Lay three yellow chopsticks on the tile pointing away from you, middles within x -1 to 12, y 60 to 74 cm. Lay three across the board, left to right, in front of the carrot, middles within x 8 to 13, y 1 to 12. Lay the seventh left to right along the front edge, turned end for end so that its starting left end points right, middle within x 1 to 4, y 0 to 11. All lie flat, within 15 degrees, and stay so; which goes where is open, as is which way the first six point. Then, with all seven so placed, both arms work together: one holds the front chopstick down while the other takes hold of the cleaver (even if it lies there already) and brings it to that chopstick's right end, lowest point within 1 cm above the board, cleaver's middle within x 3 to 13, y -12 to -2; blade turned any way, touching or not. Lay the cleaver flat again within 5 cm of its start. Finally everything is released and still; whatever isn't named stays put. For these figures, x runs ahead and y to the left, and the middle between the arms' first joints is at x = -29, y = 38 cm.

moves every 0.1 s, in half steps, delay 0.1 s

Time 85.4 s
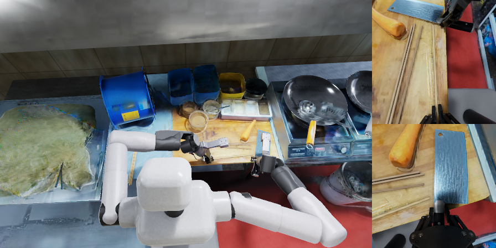C560 R593796364509592539597501476031e610705268 L531797367547588505512500401010e424715355

R501476498 L501474498500500500507
R501466504 L502464501501500498509
R501466504 L500466500500500500506
R501466504 L501466502500500500509
R501466504 L501466502500500500506
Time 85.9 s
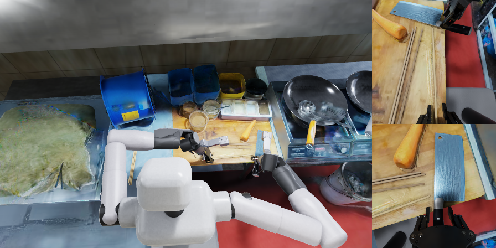C560 R593790364509592538597501476040e609705265 L531791366547588505512499401026e423712355

R501466504 L502466501501500498509
R503466505 L500466500501500498506e498466499
R501466502 L500466500500500500509e500460500
R501466504 L498466506504500501506
R501478504 L500478500
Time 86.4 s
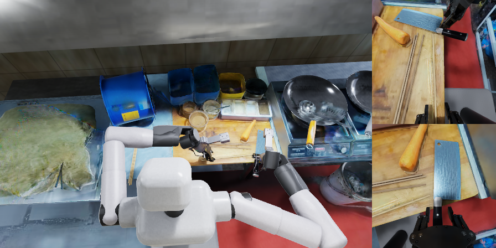C560 R593783364509592538597501476040e609705263 L531784367547588505512499401038e423707355

R501490504 L501490498
L500496500
hold
hold
hold
